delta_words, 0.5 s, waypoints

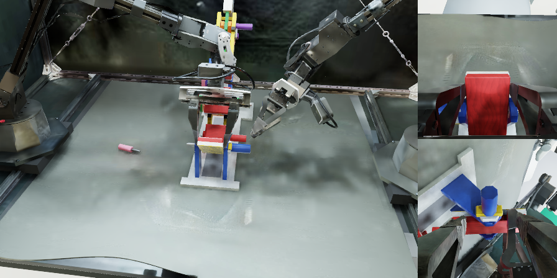R 101 475 733, -58 61 -54, -8 -70 -71, 44. L 5 477 695, -11 71 -70, -99 -2 14, 51. Camera 587, 0 56 83, 100 0 0

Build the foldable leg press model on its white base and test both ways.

R right 7 up 3 away 3 tipaway 0 open 1 L right 0 open 15
